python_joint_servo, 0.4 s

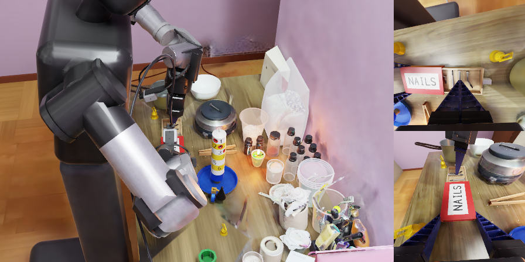R joints -42 -40 91 -104 -15 13 -71, 181 85 15, 6 82 -57, 100 -8 0, 76. L joints -26 64 -50 -118 63 76 -139, 192 229 28, -23 -8 -97, 8 99 -10, 3. Camera 104 -983 1110, 11 73 -67, 99 -14 0
right.servo_j([-0.740, -0.703, 1.587, -1.814, -0.268, 0.234, -1.232])
right.gripper.move(0.076)
left.servo_j([-0.447, 1.120, -0.878, -2.061, 1.103, 1.333, -2.426])
left.gripper.move(0.003)

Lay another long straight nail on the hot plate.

right.gripper.move(0.035)
left.servo_j([-0.548, 1.128, -0.851, -2.101, 1.180, 1.462, -2.231])
left.gripper.move(0.000)
